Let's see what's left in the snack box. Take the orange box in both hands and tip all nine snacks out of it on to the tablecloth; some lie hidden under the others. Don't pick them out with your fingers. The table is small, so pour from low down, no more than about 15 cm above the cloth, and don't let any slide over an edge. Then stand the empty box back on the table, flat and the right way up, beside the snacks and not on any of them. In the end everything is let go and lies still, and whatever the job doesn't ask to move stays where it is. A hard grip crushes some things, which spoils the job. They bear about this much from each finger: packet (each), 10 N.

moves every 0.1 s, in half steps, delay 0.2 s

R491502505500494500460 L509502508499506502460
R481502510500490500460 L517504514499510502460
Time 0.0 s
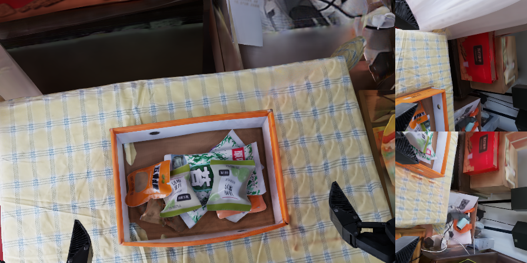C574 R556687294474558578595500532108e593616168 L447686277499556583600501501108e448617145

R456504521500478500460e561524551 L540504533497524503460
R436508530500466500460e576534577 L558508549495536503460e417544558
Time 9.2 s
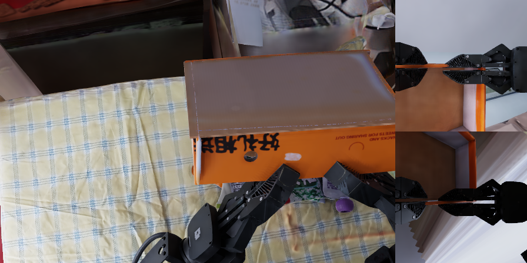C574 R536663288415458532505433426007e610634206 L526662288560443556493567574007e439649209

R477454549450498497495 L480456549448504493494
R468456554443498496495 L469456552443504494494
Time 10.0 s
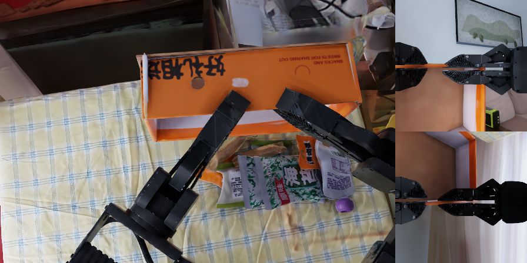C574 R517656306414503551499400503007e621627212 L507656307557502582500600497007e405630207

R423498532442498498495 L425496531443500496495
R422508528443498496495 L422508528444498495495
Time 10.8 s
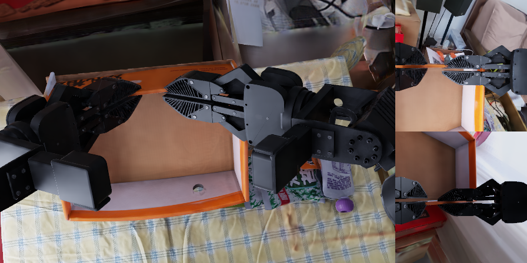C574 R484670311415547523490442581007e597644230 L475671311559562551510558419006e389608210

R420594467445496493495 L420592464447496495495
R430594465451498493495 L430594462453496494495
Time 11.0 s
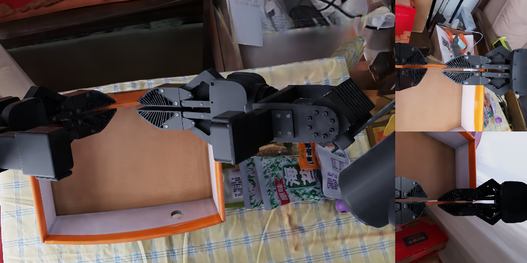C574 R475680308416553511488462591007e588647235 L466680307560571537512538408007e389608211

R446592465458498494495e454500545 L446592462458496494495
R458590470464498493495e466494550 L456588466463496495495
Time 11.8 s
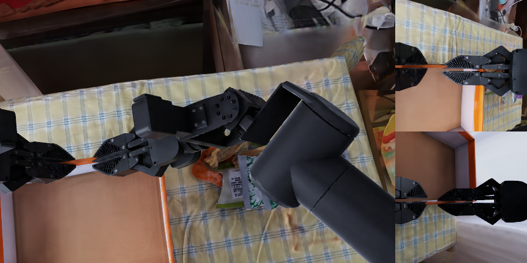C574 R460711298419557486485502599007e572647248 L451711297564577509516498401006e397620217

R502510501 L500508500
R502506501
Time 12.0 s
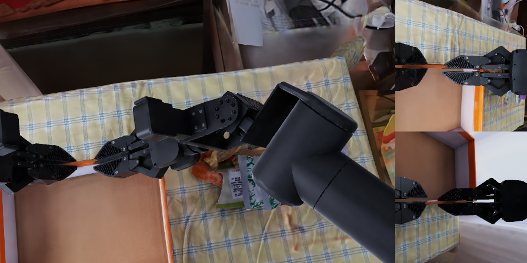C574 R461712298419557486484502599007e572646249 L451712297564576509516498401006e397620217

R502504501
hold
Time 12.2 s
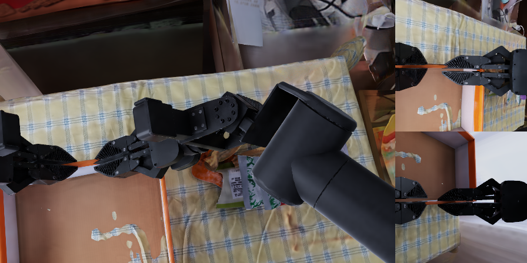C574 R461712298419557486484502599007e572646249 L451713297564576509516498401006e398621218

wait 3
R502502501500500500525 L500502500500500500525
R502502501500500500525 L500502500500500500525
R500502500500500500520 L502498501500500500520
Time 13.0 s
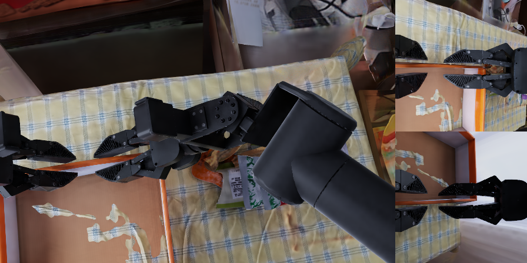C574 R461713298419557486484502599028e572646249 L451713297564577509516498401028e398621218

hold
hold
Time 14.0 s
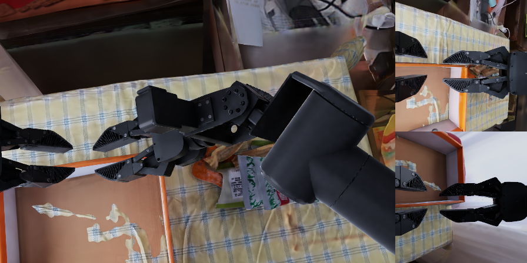C574 R465696296419557486484501599030e583645247 L453697297570571510516498401030e393615215

R599472445 L537474497501500493500
R600478443 L537480497501500493500
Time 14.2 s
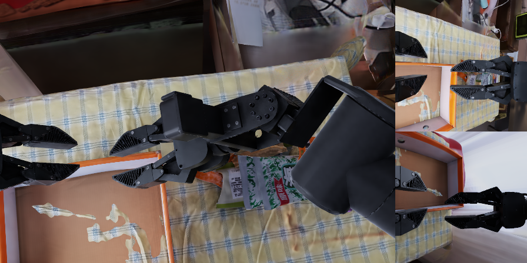C574 R475692292419557487484501599030e592644244 L458693297572568511516498401030e393614214

R603480443 L539482497
R599484445 L539484497501500496500
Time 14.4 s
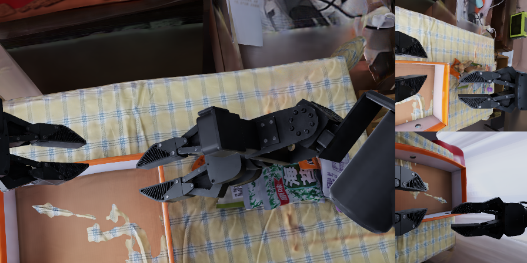C574 R485689286419557486484501599030e602641238 L461691297574567511516498401030e393614213

R596486448 L541482498
R569490461 L528488498500500497500
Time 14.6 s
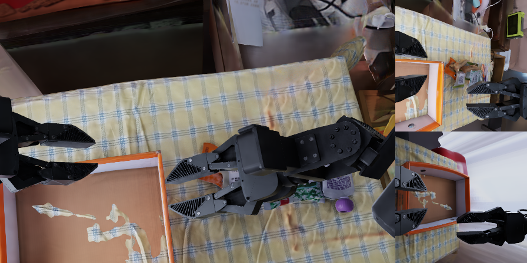C574 R497686279419557486484501599030e614634231 L466689296575566511516498401030e393615213

R547496475 L520490498
R522496487 L507498501
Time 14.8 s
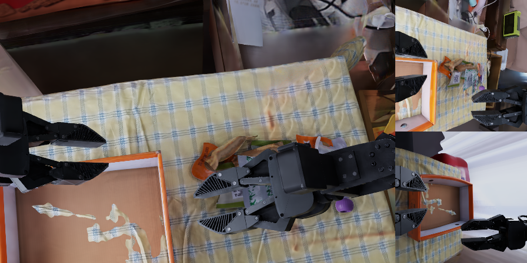C574 R503685276419557486484502599030e619630228 L469688296575565510515498401030e393615213

R509502495 L504498501
hold
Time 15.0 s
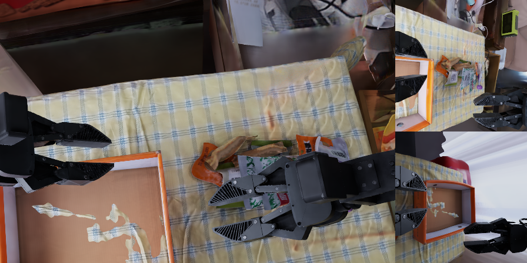C574 R505685275419557486484502599030e621629227 L469688296575565510515498401030e393615213

hold
hold
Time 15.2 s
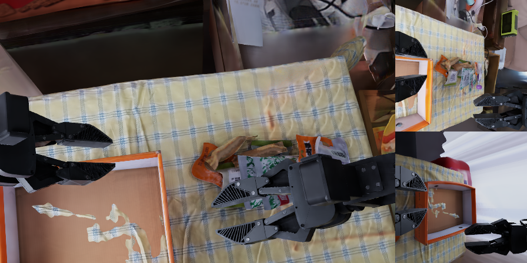C574 R505685275419557486484502599030e621629227 L469688296575565510515498401030e393615213

hold
hold
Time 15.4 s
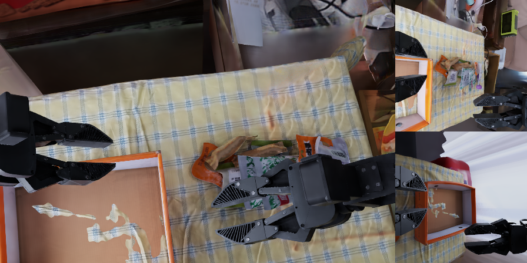C574 R505685275419557486484502599030e621629227 L469688296575565510516498401030e393615213

hold
hold
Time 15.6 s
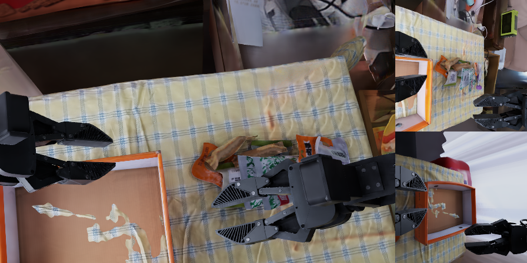C574 R505685275419557486484502599030e621629227 L469688296575565511516498401030e393615213

hold
hold
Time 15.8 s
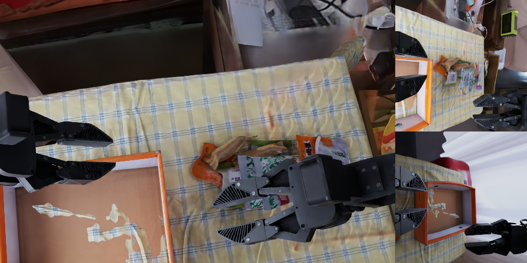C574 R505685275419557486484502599030e621629227 L469688296575565511516498401030e393615213

hold
hold
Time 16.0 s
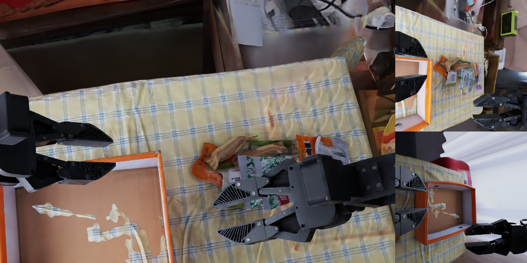C574 R505685275419557486484502599030e621629227 L469688296575565511516498401030e393615213

hold
hold
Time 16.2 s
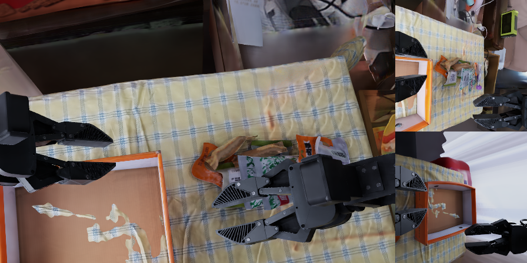C574 R505685275419557486484502599030e621629227 L469688296575565511516498401030e393615213

done
